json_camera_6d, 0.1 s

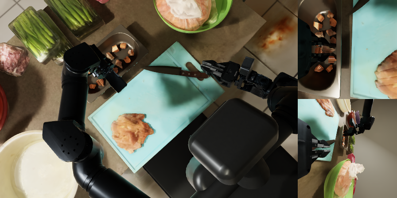R 217 -128 911, -85 -39 35, 47 -86 20, 9. L -187 -114 999, -6 10 99, -74 66 -11, 26. Camera 1012, 0 -16 -99
{"right": {"position": [0.217, -0.128, 0.911], "rotation": [-0.220, -0.334, -0.916, 0.473, -0.858, 0.199], "gripper": 0.009}, "left": {"position": [-0.187, -0.114, 0.999], "rotation": [0.670, 0.742, -0.036, -0.740, 0.664, -0.107], "gripper": 0.026}}

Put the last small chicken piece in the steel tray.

{"right": {"position": [0.217, -0.128, 0.911], "rotation": [-0.221, -0.334, -0.916, 0.472, -0.859, 0.199], "gripper": 0.009}, "left": {"position": [-0.187, -0.111, 1.010], "rotation": [0.670, 0.741, -0.039, -0.740, 0.664, -0.111], "gripper": 0.021}}
